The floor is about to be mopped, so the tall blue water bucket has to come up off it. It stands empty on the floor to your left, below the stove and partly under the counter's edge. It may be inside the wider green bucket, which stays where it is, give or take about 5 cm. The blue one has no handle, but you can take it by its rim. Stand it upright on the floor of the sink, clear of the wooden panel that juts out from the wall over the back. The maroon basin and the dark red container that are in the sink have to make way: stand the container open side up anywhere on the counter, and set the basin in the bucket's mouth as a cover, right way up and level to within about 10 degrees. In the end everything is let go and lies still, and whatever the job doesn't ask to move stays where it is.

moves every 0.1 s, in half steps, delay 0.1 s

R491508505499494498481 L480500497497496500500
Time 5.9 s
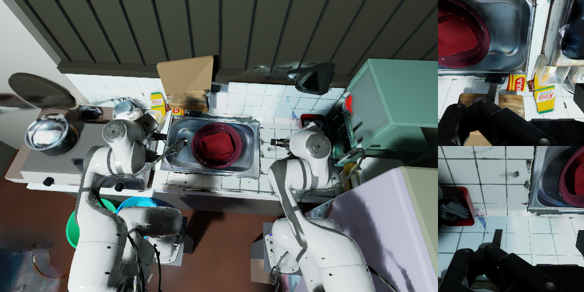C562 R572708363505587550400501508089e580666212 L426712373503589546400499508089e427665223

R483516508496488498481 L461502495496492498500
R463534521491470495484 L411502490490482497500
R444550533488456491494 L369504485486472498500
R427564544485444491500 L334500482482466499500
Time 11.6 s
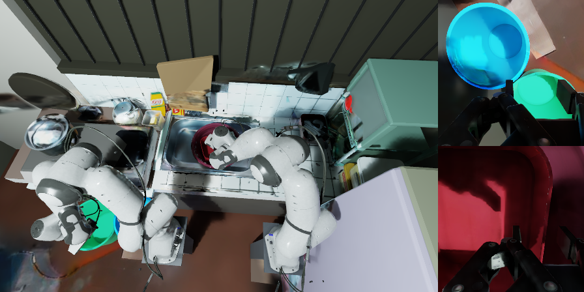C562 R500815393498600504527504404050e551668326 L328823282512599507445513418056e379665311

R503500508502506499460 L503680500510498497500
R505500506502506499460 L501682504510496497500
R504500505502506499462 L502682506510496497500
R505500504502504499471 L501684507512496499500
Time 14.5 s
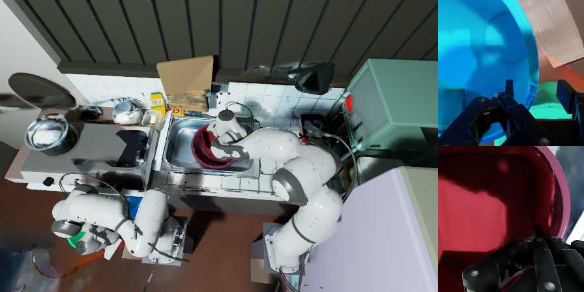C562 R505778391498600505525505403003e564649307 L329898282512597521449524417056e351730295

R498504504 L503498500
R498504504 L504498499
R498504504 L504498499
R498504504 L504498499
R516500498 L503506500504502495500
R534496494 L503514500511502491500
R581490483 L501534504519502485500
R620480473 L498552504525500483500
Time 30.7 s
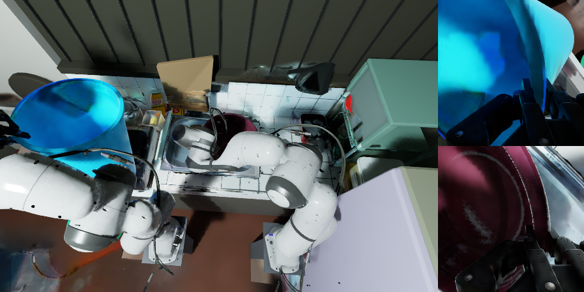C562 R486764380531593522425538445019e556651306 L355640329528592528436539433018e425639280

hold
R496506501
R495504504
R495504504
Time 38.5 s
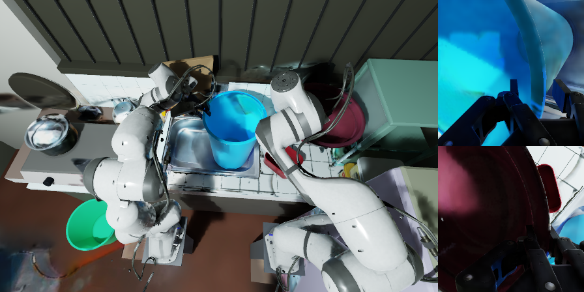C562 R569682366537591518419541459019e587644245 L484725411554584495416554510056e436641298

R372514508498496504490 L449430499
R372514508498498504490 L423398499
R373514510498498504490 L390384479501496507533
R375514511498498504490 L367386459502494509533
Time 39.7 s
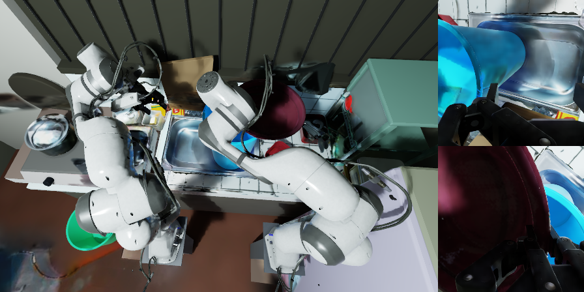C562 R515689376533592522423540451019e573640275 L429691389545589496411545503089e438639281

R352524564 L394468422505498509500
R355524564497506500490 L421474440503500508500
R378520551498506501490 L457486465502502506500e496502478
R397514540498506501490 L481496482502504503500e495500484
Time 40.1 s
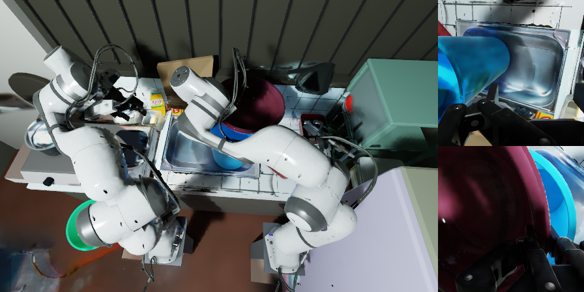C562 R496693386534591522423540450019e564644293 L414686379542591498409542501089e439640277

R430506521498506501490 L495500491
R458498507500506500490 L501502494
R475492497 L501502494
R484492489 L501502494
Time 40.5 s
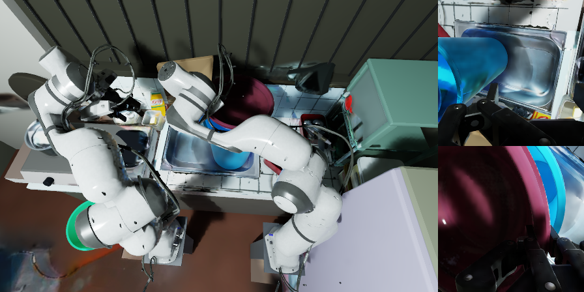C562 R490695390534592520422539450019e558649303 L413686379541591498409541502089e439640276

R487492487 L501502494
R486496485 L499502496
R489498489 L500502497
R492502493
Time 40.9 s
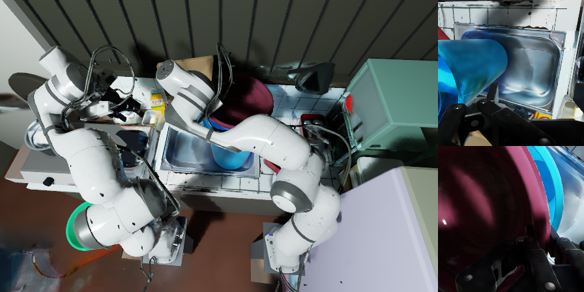C562 R488693389534592520422540452019e557649303 L413686378541591498409541504089e438640276

R496502498
hold
hold
hold
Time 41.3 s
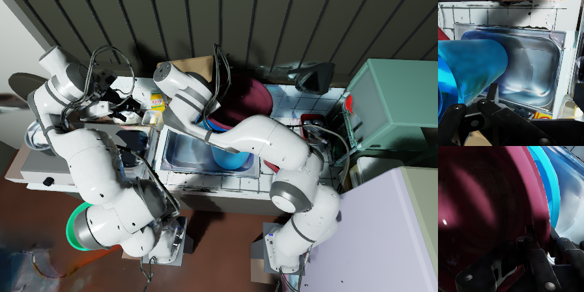C562 R488694388535592520422540452019e557650303 L413685378541591498409541504089e438640276

hold
hold
hold
L498502504
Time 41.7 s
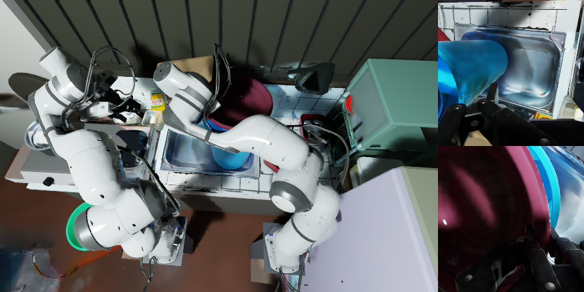C562 R488694388534592520422540453019e557650303 L414686378541591498409541504089e439640275

L498502504
hold
hold
hold
hold
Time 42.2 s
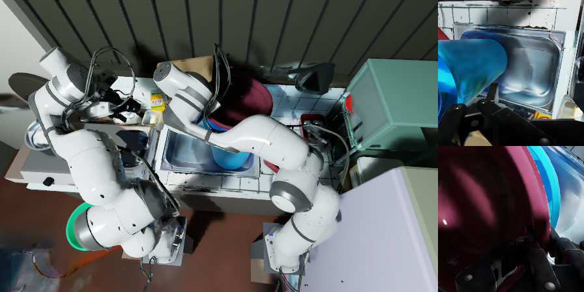C562 R488694388534592520422540453019e557650303 L413686378541591498409541503089e439640275

R504518499
R505534496
R505562496
R505586496
R508590497
R511584494
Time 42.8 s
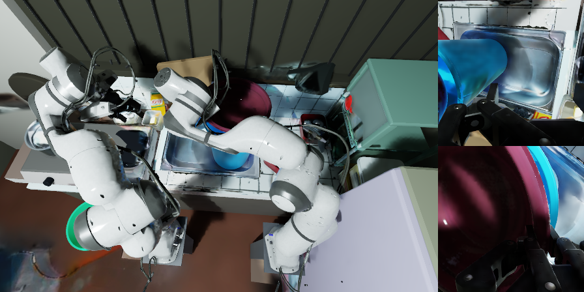C562 R487703389536591520423541452019e557650304 L413686378541591498409541503089e439640275

R512566493
R513552490
R511540491502502506490
R511534491502502506490
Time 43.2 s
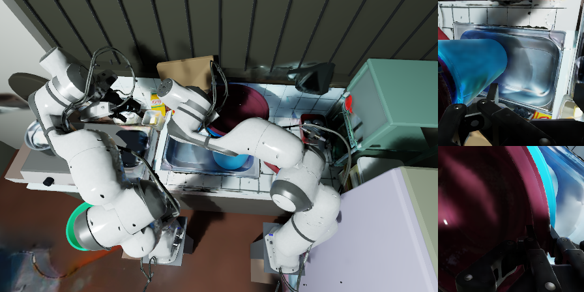C562 R487712389536591520423542451019e558649304 L413686378541591498409541503089e439640275

R511528491502502506490
R509526493501502507490
R509526495499502506490
R510524497499502506490
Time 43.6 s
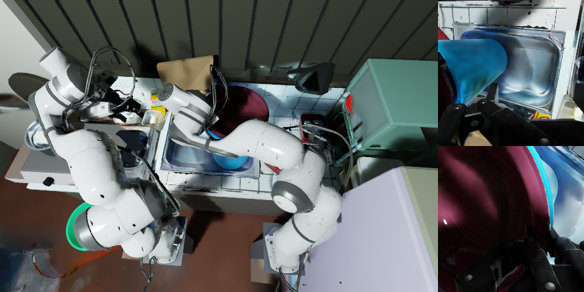C562 R487715388537591521423542452019e558649303 L413686378541591498409541504089e439640275

R509520498499502506490
R509518498501502507490
R507514499501502507490
R507514499501502507490
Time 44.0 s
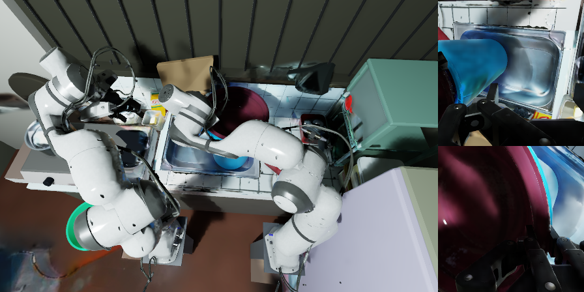C562 R487715388537591521423542452019e559649303 L413686378541591498409541504089e439640275

R507514499499502506490
R507514499499502506490
R509514498499502506490
R508514497
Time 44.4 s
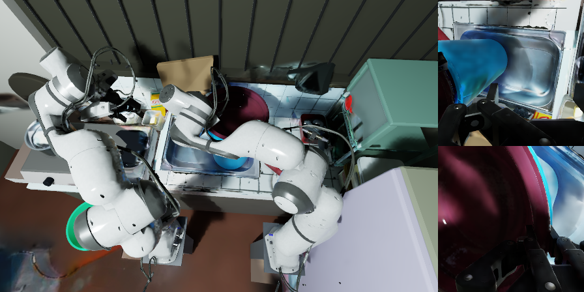C562 R487716388535591522422541453019e559648302 L413686378541591498409541504089e439640275

R508514497
R506514495
R504514495
R504512495
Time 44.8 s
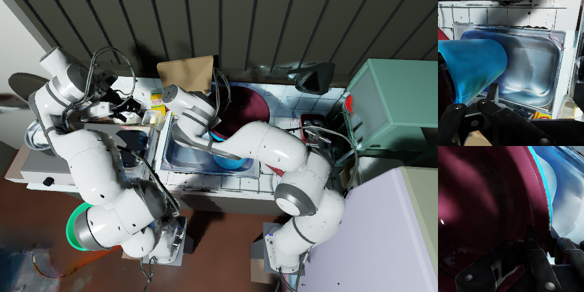C562 R488716388534592522421540453019e560647300 L413686378541591498409541504089e439640275

R502512496
R502508496
R502506496
R500504497
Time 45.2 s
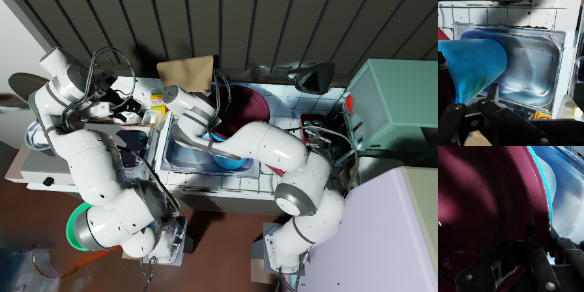C562 R488717388534592521421540453019e560647301 L413686378541591498409541503089e439640275

R500504497
R500504497
R502504499
R502504499
R502504499
R502504499
R502504499
R502504499
R502504499
R502504499497500500531
R500502497497500500531
R500500497499500498530
R494488502502498499522
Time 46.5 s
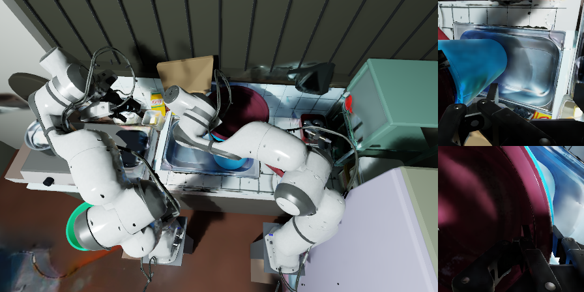C562 R490718388534592520421539453037e560647301 L413686378541591498409541503089e439640275

R485474497502498499514
R478456494502498499505
R463414485
R450376478501496502500
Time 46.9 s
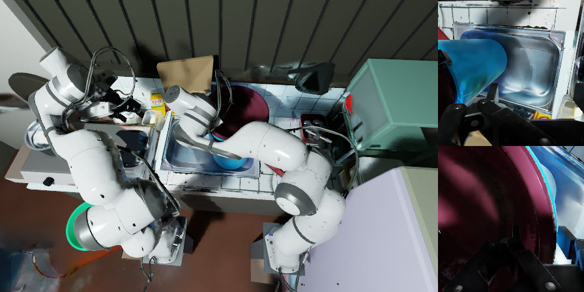C562 R490717387535592519421540454050e560647300 L413686378541591498409541503089e439640275

R453340466499496508539
R463322458494494512539
R483324458492494516536
R498330458491494517527
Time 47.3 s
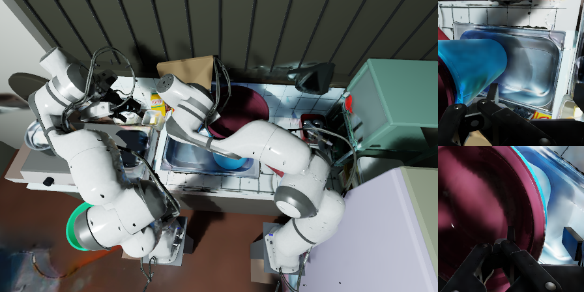C562 R487697381531593517419536453071e560647299 L413686378541591498409541503089e439640275

R501360466493494513518
R503388475494494512510
R499426486496494508500
R495454494498494504500
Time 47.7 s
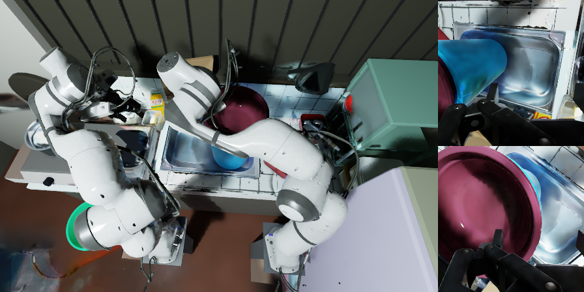C562 R488681377525596514417529452089e561646297 L413686378541591498409541503089e439640275

R496470498
R494476499
R494476499
R494476499
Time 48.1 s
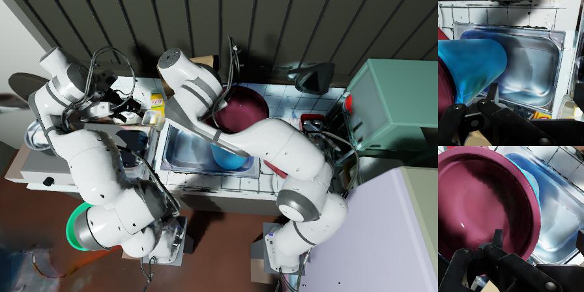C562 R488680376525596514417528452089e561646297 L413686378541591498409541503089e439640275

R493476501
R493482501
R493488501
R493496501
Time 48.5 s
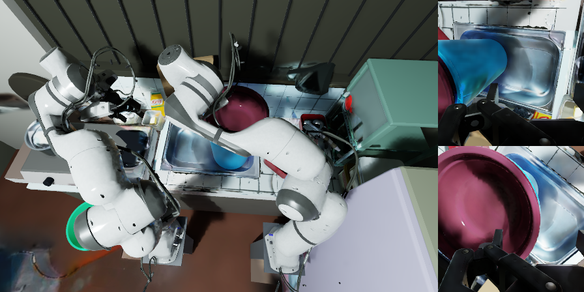C562 R488677376523596514418527450089e560646297 L413686378541591498409541503089e439640275

R496500501
hold
R502500503
R505498504
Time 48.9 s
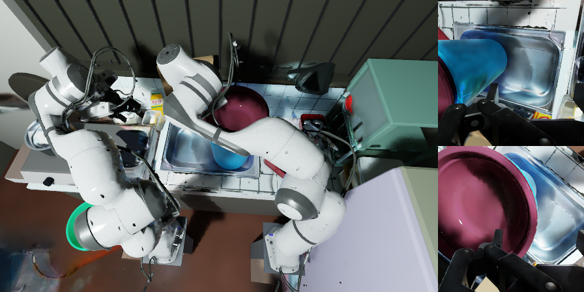C562 R487678376523596514418527449089e560647298 L413686378541591498409541503089e439640275

R504498502
hold
hold
hold
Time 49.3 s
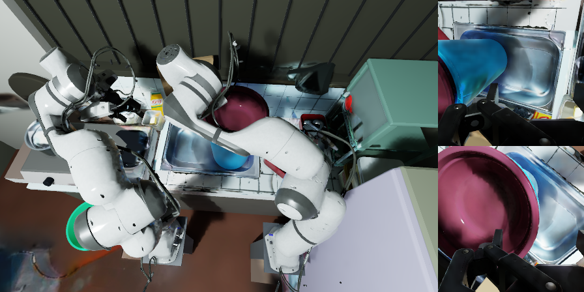C562 R487677377524596514418528450089e560647298 L413686378541591498409541503089e439640275

hold
hold
hold
hold
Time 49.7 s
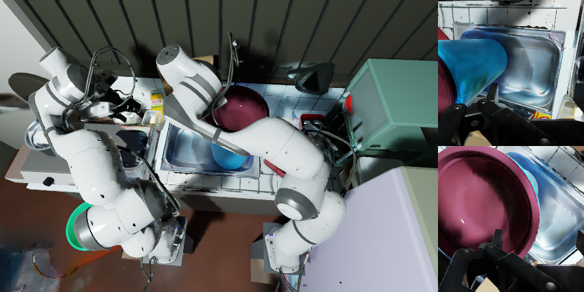C562 R487677377524596515418528450089e560647298 L413686378541591498409541503089e439640275

hold
hold
hold
hold
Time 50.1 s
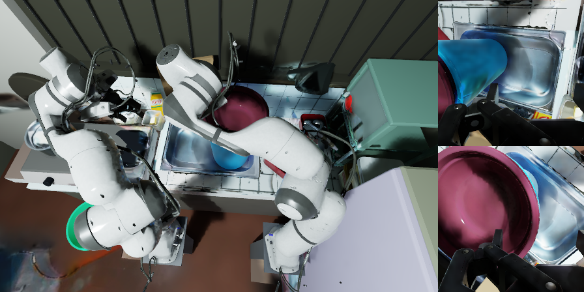C562 R487677377524596515418528450089e560647298 L413686378541591499409541503089e439640275

hold
hold
hold
hold
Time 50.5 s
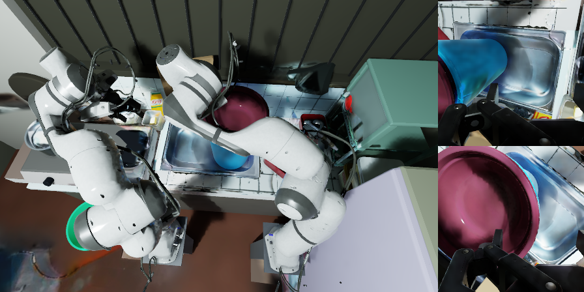C562 R487677377524596515418528450089e560647298 L413686378541591499409541503089e439640275

done
